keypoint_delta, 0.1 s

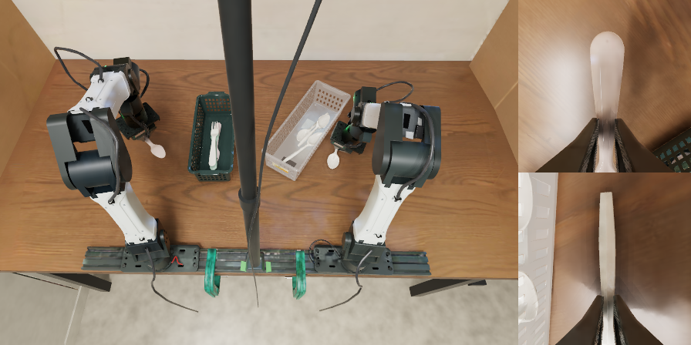R 246 822 540, -16 95 26, 89 26 -37, 9. L -339 728 515, -11 99 7, 72 4 69, 15. Camera 838, -1 88 48, 100 1 0

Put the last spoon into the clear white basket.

R500503499510505493493499499 L518459501492496513511499536
